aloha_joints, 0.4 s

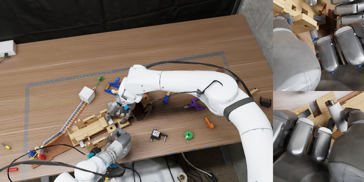R joints 31 -10 -105 -74 98 -59 -17, 476 119 76, -52 53 -67, -42 52 74, 18, tips -59 -150 230, -57 -176 231, -30 -145 134, -9 -147 131, 10 -154 122. L joints 68 62 26 -138 126 -27 -6, 405 104 72, 84 21 -49, 26 -96 3, 37, tips -63 145 225, -63 194 226, -30 153 127, -9 155 123, 10 161 115. Camera 47 80 1131, 46 -9 -88, -19 -98 0
[1.192, 1.081, 0.452, -2.404, 2.204, -0.470, -0.098, 0.39, -0.063, 0.145, 0.225, -0.063, 0.194, 0.226, -0.030, 0.153, 0.127, -0.009, 0.155, 0.123, 0.010, 0.161, 0.115, 0.543, -0.178, -1.829, -1.297, 1.710, -1.030, -0.298, 0.19, -0.059, -0.150, 0.230, -0.057, -0.176, 0.231, -0.030, -0.145, 0.134, -0.009, -0.147, 0.131, 0.010, -0.154, 0.122]

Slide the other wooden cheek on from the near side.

[1.139, 1.044, 0.480, -2.370, 2.215, -0.496, -0.080, 0.00, -0.063, 0.145, 0.225, -0.063, 0.194, 0.226, -0.030, 0.153, 0.127, -0.009, 0.155, 0.123, 0.010, 0.161, 0.115, 0.563, -0.170, -1.886, -1.231, 1.624, -0.974, -0.076, 0.00, -0.059, -0.150, 0.230, -0.057, -0.176, 0.231, -0.030, -0.145, 0.134, -0.009, -0.147, 0.130, 0.010, -0.154, 0.122]
